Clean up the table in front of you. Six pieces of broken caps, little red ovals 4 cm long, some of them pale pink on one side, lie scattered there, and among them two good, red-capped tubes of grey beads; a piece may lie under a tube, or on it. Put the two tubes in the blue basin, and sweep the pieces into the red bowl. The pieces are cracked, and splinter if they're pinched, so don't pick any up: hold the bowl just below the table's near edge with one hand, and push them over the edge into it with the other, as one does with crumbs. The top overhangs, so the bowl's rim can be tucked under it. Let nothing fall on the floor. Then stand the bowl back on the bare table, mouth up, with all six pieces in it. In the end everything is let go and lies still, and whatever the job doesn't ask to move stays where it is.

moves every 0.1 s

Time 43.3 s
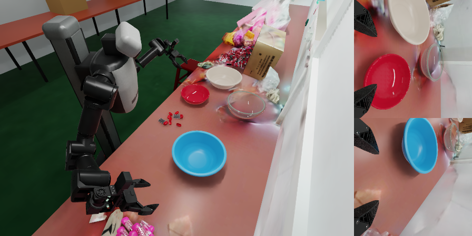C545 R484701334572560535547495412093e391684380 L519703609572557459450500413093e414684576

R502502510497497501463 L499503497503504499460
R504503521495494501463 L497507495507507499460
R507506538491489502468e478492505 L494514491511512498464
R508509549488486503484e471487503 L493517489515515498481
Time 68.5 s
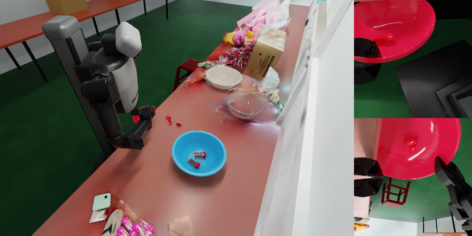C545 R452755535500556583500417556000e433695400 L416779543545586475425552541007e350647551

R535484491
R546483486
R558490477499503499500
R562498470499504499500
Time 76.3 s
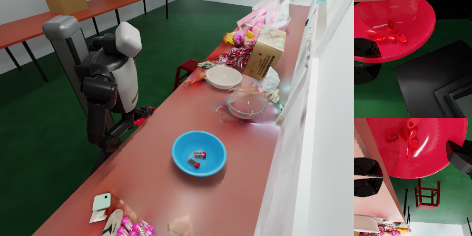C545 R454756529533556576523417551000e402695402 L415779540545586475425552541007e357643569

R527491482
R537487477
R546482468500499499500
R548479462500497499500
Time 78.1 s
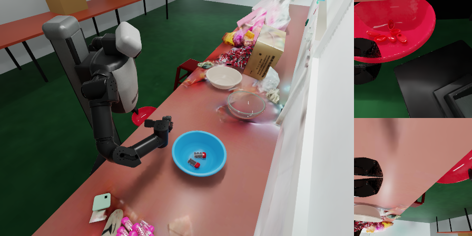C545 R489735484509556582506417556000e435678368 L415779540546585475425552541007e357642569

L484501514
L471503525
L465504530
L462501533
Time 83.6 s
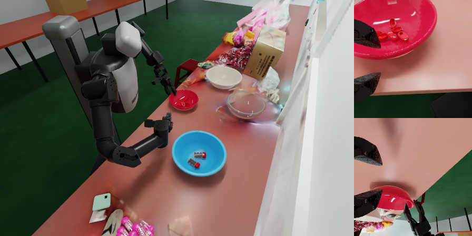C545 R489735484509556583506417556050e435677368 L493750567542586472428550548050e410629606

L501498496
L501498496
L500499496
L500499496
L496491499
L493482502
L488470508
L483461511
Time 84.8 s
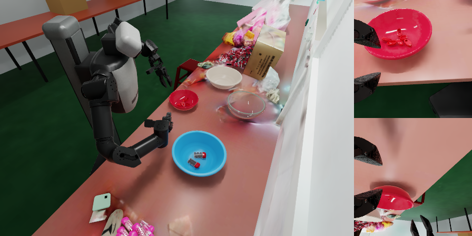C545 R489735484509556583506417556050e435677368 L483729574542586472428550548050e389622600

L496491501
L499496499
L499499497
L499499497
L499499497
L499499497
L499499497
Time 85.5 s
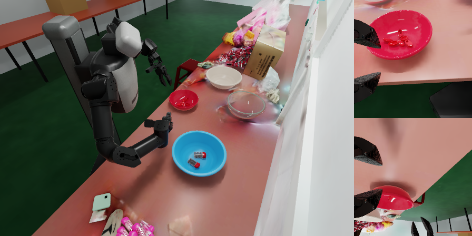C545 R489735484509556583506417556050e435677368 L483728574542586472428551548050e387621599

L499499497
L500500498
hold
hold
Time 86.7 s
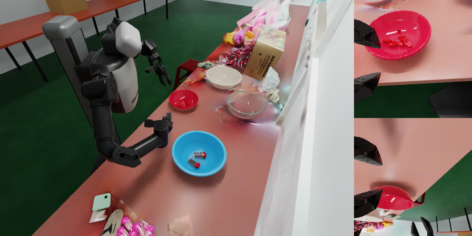C545 R489735484509556583506417556050e435677368 L483728574542586472428551548050e387621600

done
